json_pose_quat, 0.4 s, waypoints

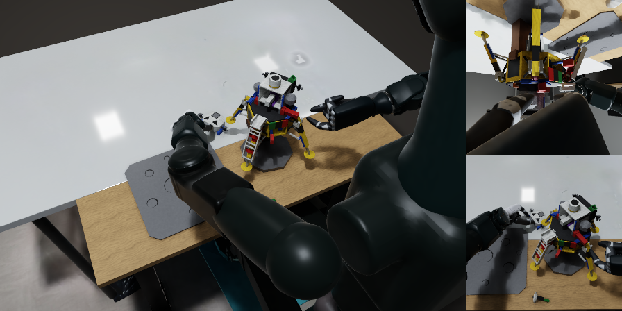R 375 -90 230, 69 55 -48, -62 79 1, 25, tips -30 59 214, -22 100 207, -28 67 143, -46 80 131, -69 89 130. L 639 87 28, 30 -65 -69, 88 48 -7, 31, tips 7 67 219, 1 118 214, 16 73 153, 34 84 140, 58 94 142. Camera -140 383 901, 56 -28 -78, -45 -89 0
{"right": {"position": [0.375, -0.090, 0.230], "rotation": [0.481, -0.278, 0.813, 0.173], "gripper": 0.025, "thumb": [-0.030, 0.059, 0.214], "index": [-0.022, 0.100, 0.207], "middle": [-0.028, 0.067, 0.143], "ring": [-0.046, 0.080, 0.131], "little": [-0.069, 0.089, 0.130]}, "left": {"position": [0.639, 0.087, 0.028], "rotation": [0.319, 0.458, 0.798, -0.227], "gripper": 0.031, "thumb": [0.007, 0.067, 0.219], "index": [0.001, 0.118, 0.214], "middle": [0.016, 0.073, 0.153], "ring": [0.034, 0.084, 0.140], "little": [0.058, 0.094, 0.142]}}

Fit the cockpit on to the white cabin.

{"right": {"gripper": 0.032, "index": [-0.022, 0.099, 0.207]}, "left": {"position": [0.639, 0.085, 0.027], "gripper": 0.028, "thumb": [0.006, 0.067, 0.219]}}
